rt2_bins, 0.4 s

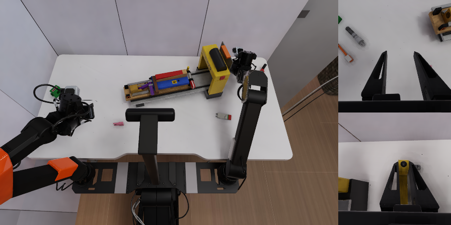R 584 -358 29, 80 33 -50, 18 -93 -32, 15. L 223 275 181, 76 -2 -65, 0 -100 3, 40. Camera -178 -37 896, 46 -2 -89, -1 -100 2

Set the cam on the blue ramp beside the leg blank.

0 122 122 154 130 130 127 255 131 98 128 155 108 111 163
